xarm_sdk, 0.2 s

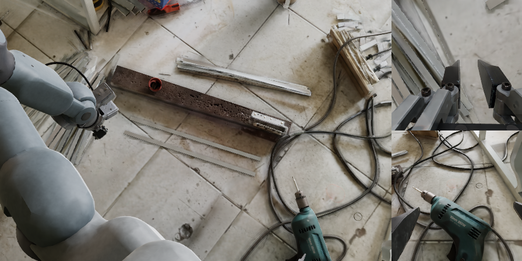R 301 -205 229, 80 14 -58, 16 -99 -3, 101. L 153 470 66, 0 0 -100, -6 -100 0, 20. Camera 110 35 1441, 17 17 -97, 70 -71 0
right.set_servo_cartesian([300.9, -205.3, 229.3, -177.4, -54.6, 7.0])
right.set_gripper_position(850)
left.set_servo_cartesian([152.7, 470.0, 66.3, 180.0, -0.2, -3.6])
left.set_gripper_position(171)

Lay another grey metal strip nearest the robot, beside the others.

left.set_servo_cartesian([135.8, 494.7, 69.3, 179.9, -0.2, 3.8])
left.set_gripper_position(163)
